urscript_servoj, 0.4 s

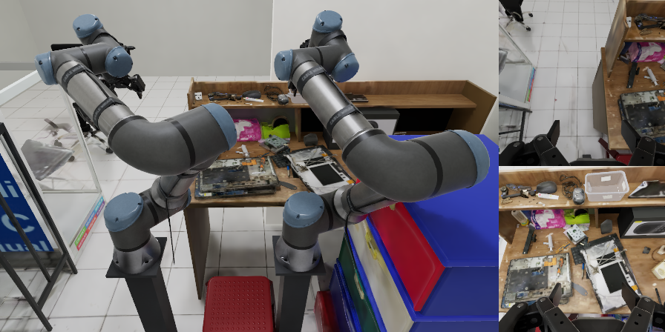R joints -71 -53 -112 -76 82 16, 377 -321 416, 49 2 -87, 1 -100 -2, 88. L joints -45 -54 -111 -85 69 41, 383 327 407, 48 -3 -88, -1 -100 3, 87. Camera -689 -100 845, 82 -1 -57, -1 -100 0
servoj([-1.2405, -0.9307, -1.9567, -1.3346, 1.4354, 0.2846]) # right
rq_move(0) # right
servoj([-0.7891, -0.9466, -1.9344, -1.4813, 1.2070, 0.7133]) # left
rq_move(2) # left

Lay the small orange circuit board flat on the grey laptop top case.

servoj([-1.2356, -0.9966, -1.9456, -1.3088, 1.4398, 0.1545]) # right
rq_move(0) # left
